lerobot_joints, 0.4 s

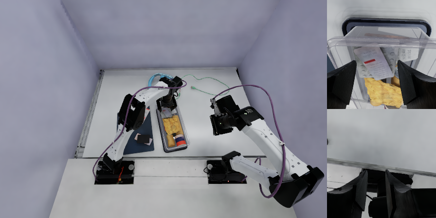R joints 22 57 54 -69 3 10, 154 -244 152, 29 6 -96, 21 -98 0, 29. L joints -40 133 117 -69 -12 -51, 349 24 56, 18 12 -98, 20 -98 -8, 67. Camera -114 37 846, 51 0 -86, 0 -100 0
{"right_j1.pos": 22.5, "right_j2.pos": 57.5, "right_j3.pos": 53.7, "right_j4.pos": -69.1, "right_j5.pos": 3.3, "right_j6.pos": 9.9, "right_grip.pos": 30, "left_j1.pos": -40.1, "left_j2.pos": 133.0, "left_j3.pos": 116.6, "left_j4.pos": -69.3, "left_j5.pos": -12.0, "left_j6.pos": -50.8, "left_grip.pos": 69}

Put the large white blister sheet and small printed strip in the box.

{"right_j1.pos": 22.5, "right_j2.pos": 57.5, "right_j3.pos": 53.7, "right_j4.pos": -69.1, "right_j5.pos": 3.3, "right_j6.pos": 9.9, "right_grip.pos": 29, "left_j1.pos": -39.8, "left_j2.pos": 131.8, "left_j3.pos": 111.4, "left_j4.pos": -63.4, "left_j5.pos": -12.2, "left_j6.pos": -50.4, "left_grip.pos": 56}
